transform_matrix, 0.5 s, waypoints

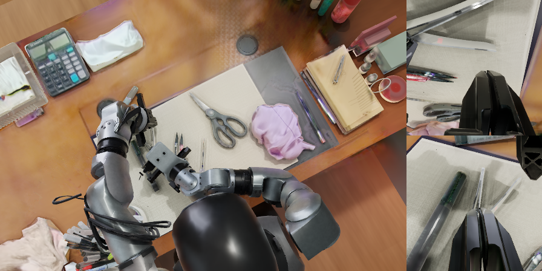R 289 70 23, 78 33 -53, 39 -92 0, 0. L 352 38 37, 0 -36 -93, 99 -13 5, 0. Camera 107 15 944, 18 -8 -98, -42 -91 0
right matrix: 0.490 0.393 0.778 0.289 0.207 -0.919 0.335 0.070 0.847 -0.003 -0.532 0.023; gripper: 0.000
left matrix: 0.134 0.991 -0.003 0.352 0.924 -0.126 -0.362 0.038 -0.359 0.045 -0.932 0.037; gripper: 0.000

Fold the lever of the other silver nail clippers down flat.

right matrix: 0.517 0.401 0.756 0.284 0.237 -0.916 0.323 0.066 0.822 0.012 -0.569 0.012
left matrix: 0.123 0.992 0.006 0.345 0.925 -0.113 -0.363 0.037 -0.359 0.050 -0.932 0.018
